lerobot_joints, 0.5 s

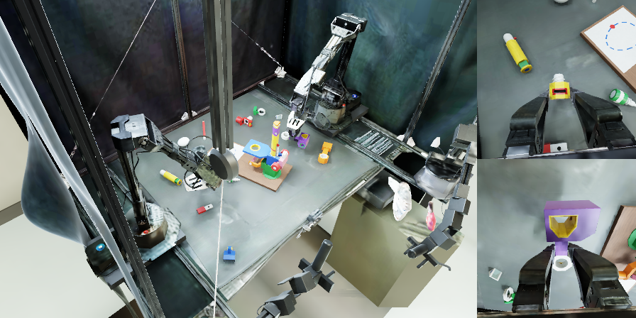R joints 3 -9 47 0 50 -109, -10 -219 66, 0 2 -100, -39 92 1, 18. L joints -23 0 53 56 59 -139, 54 214 60, 70 -19 -69, -26 -97 1, 29. Camera -682 661 1017, 54 -46 -71, -66 -75 0
{"right_j1.pos": 2.6, "right_j2.pos": -9.5, "right_j3.pos": 47.4, "right_j4.pos": -0.3, "right_j5.pos": 50.4, "right_j6.pos": -109.1, "right_grip.pos": 29, "left_j1.pos": -22.9, "left_j2.pos": 0.5, "left_j3.pos": 53.1, "left_j4.pos": 56.0, "left_j5.pos": 59.4, "left_j6.pos": -139.2, "left_grip.pos": 48}

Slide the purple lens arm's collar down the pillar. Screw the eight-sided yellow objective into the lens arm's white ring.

{"right_j1.pos": -3.8, "right_j2.pos": -21.1, "right_j3.pos": 35.2, "right_j4.pos": 9.3, "right_j5.pos": 55.7, "right_j6.pos": -119.0, "right_grip.pos": 0, "left_j1.pos": -29.0, "left_j2.pos": -8.2, "left_j3.pos": 50.0, "left_j4.pos": 70.6, "left_j5.pos": 60.2, "left_j6.pos": -137.5, "left_grip.pos": 0}
